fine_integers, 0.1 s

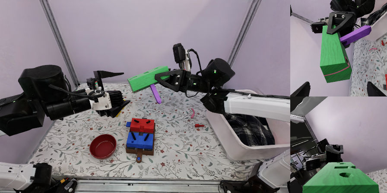R 200 -17 420, -14 95 27, 86 25 -44, 60. L 162 84 400, 56 -82 -9, -41 -18 -90, 86. Camera -172 9 649, 77 2 -64, 2 -100 -1
19981,-1690,41963,-10849,-7812,-8140,5993,16161,8440,39980,-11236,19492,-20504,8628

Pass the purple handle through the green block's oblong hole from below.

20580,-2032,43590,-10792,-7342,-8546,1932,17152,8232,41532,-11058,18181,-22340,8587
